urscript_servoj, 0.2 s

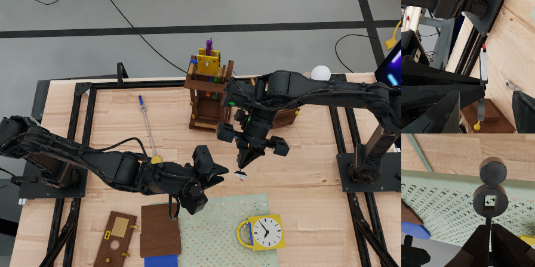R joints -13 100 91 -67 -40 86, -27 -78 235, -59 33 -74, -17 -94 -29, 2. L joints -16 93 69 -3 -25 61, -62 -25 259, 19 -89 -42, -36 33 -87, 30. Camera -287 1 1009, 41 3 -91, -1 -100 -4
servoj([-0.2222, 1.7377, 1.5910, -1.1659, -0.7010, 1.4987]) # right
rq_move(248) # right
servoj([-0.2788, 1.6283, 1.2092, -0.0582, -0.4397, 1.0599]) # left
rq_move(160) # left

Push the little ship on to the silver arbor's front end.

servoj([-0.2208, 1.7400, 1.5986, -1.1693, -0.7020, 1.4985]) # right
rq_move(255) # right
rq_move(159) # left
